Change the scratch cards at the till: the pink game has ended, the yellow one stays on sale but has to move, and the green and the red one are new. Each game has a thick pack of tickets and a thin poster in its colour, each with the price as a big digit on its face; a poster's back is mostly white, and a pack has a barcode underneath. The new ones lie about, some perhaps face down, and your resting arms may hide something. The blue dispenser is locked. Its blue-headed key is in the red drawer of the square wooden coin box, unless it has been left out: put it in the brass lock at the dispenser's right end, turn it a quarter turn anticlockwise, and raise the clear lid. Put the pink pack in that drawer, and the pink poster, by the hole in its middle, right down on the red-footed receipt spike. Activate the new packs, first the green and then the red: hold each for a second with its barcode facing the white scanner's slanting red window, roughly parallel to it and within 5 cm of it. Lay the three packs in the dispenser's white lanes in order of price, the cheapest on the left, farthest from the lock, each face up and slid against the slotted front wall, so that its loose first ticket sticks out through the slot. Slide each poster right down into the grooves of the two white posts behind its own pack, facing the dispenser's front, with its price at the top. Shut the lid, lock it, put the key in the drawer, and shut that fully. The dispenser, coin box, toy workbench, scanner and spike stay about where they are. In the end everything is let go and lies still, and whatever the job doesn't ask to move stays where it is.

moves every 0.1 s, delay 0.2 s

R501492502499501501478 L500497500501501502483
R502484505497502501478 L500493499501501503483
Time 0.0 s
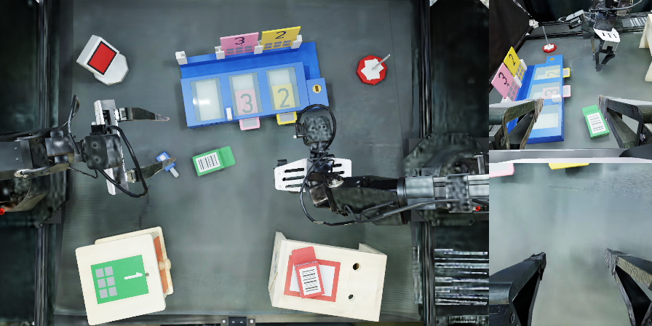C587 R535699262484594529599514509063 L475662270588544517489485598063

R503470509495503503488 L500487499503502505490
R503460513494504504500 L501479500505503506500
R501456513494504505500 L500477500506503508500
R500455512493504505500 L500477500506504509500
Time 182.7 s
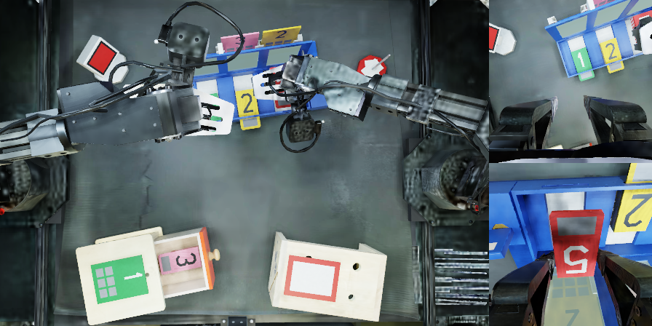C587 R528694304493598519401496486043 L482653284496598517401494513029

R508510500499499496490 L507518539490489497500
R507510500498500496490 L507518539489489497500
R507510500498500497490 L506517539490489497500
R506507500 L504510527493492498500
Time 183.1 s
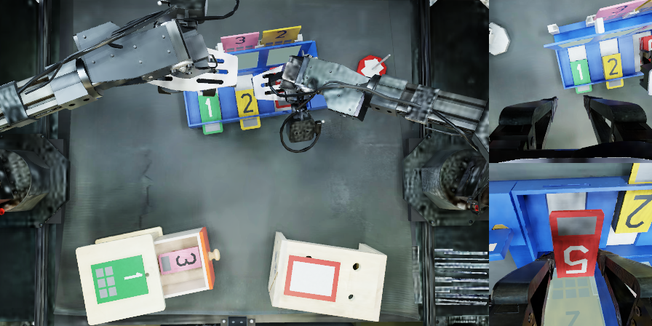C587 R528695304494598518401497485043 L484660296497600505400497501029

R504503501 L504508523494494498500
R502502500 L504508520494495498500
L503509521494494498500
L501507521495494499500
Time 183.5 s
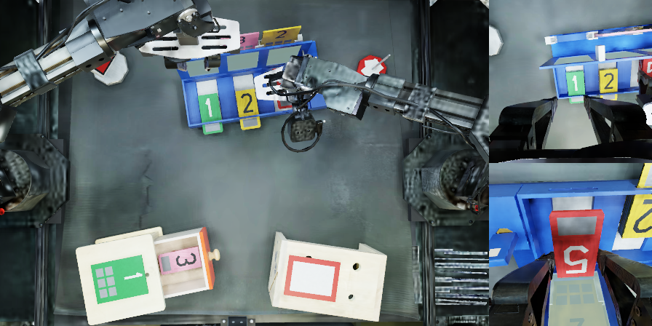C587 R529696305496598518401498485043 L486663303499600498400498496029

L501505518496495499500
L502503513497496499500
L501502510498497499500
L501501509498497498500
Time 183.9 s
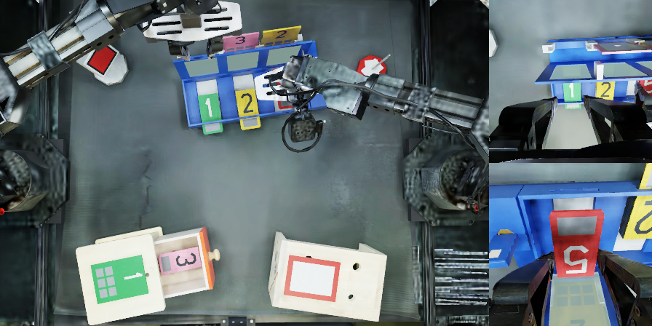C587 R530696304496598517401498485043 L487666309499600493400499490029

L500501509498497498500
L500501510498497499500
L500501510498497499500
L500501509498498499500
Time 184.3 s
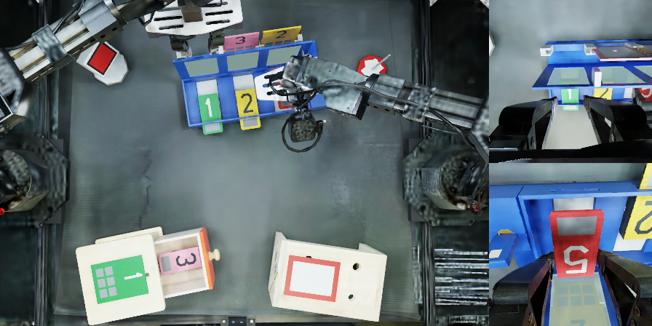C587 R530696304496598517401498485043 L487667311500600491401499488029

L499500507
L499499505
L499497504
L499498503
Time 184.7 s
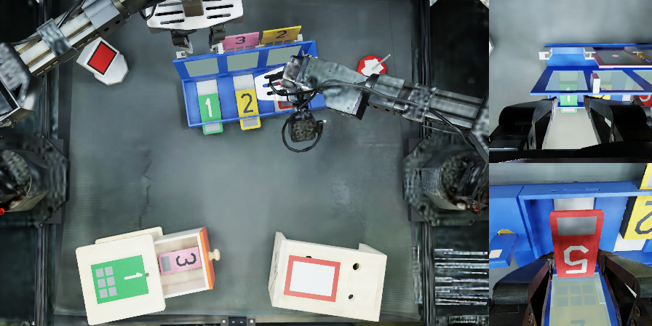C587 R530696304496598517401498485043 L487668312500599489401499487029

L499497503
L499497503
L499499503
L499498503
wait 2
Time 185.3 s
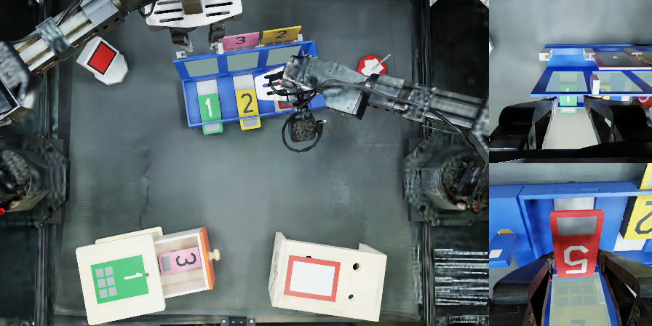C587 R530696304496598517401498485043 L487667313501599489401499486029

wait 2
R500502501
R499505502500500499490
R499508503
R498509504
R498507505
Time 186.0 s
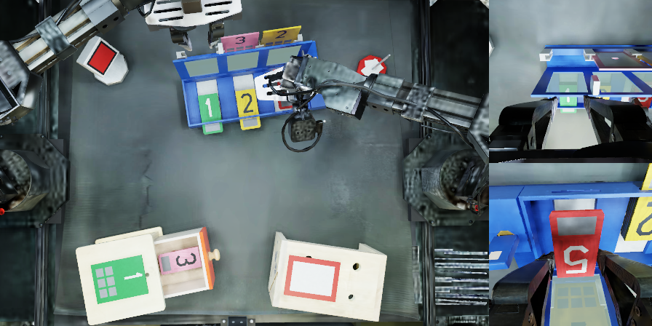C587 R530698305497599517401500485043 L487667313501599488401499486029

R498506504
R499506503
R499507502
R499506502
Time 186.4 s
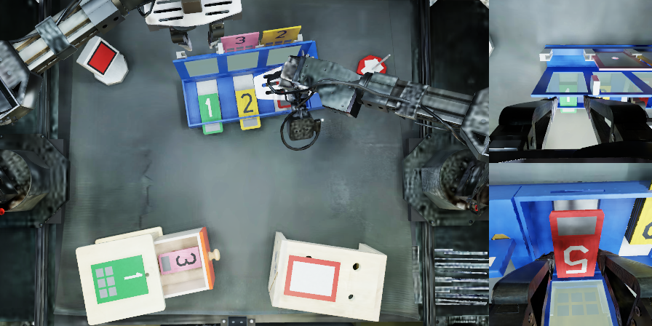C587 R530701306497598517401499485043 L487667313501599488401499486029

R500505501
R500505501
R500503501
R500502500
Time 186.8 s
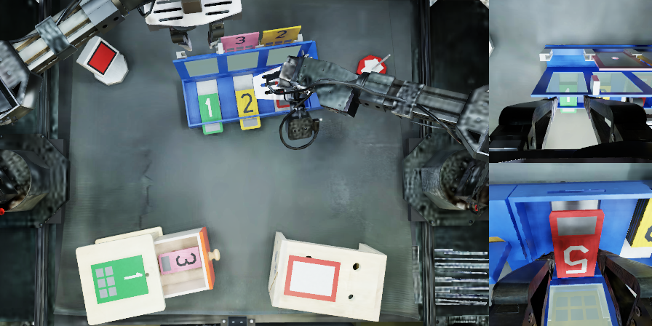C587 R529702306497598517401499485043 L487667313501599488401499486029

hold
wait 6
R501501500501500499505
R500502500
R499504499
